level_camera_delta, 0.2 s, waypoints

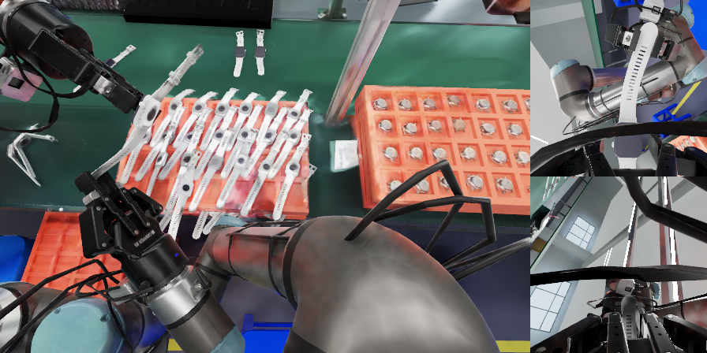R -234 339 138, -54 -43 72, -19 -77 -60, 21. L -160 281 212, 80 21 -56, 4 92 40, 59. Camera 710, -1 92 39, 100 1 0

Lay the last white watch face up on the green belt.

R501500500500501501479 L504502497499500499499
